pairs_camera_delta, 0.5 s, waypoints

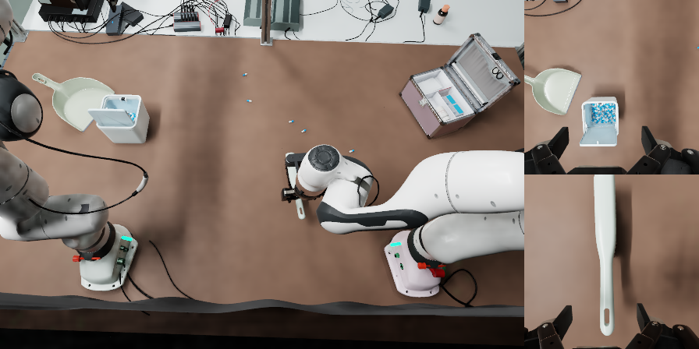R 131 81 1055, -2 33 94, 99 -10 6, 82. L -478 -482 928, -3 36 93, 100 4 2, 90. Camera 1131, 1 -40 -91

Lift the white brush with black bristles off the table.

R: position x=-2 y=+19 z=+56 rotation rx=+0.4 ry=+0.0 rz=+0.3 grip=-21
